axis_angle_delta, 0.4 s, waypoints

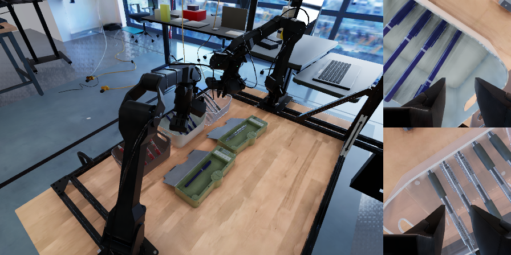R 182 -237 114, 25 6 -97, 51 84 18, 21. L 186 44 121, 22 -11 -97, -51 84 -21, 24. Camera -258 517 629, 49 -59 -64, -77 -63 0

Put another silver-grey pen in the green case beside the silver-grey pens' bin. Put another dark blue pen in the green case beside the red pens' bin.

right position: 2.2 -1.3 -1.5; rotation: -0.43 -0.19 0.88 29.7; gripper: 2.1
left position: 2.8 -1.8 -1.7; rotation: 0.40 -0.29 -0.87 27.3; gripper: 2.5
